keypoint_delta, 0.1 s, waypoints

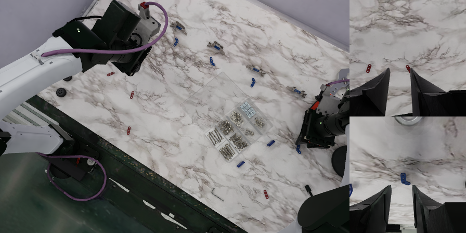R 407 737 56, 0 100 0, 96 0 -29, 30. L -125 647 282, 31 89 34, 74 0 -68, 29. Camera 770, -1 98 19, 100 1 0

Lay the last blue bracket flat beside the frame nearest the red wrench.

R502519495494500499503501497 L499501500504499496498500502
